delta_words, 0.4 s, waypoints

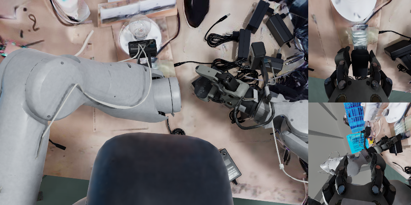R 101 1020 235, -86 19 48, 8 97 -23, 69. L -4 1208 260, -4 94 33, 99 0 14, 53. Camera 1280, 0 99 17, 100 0 0

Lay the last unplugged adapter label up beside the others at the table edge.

R right 0 open 1 L left 2 up 63 away 5 tipaway 5 ccw 2 tipright 7 close 41
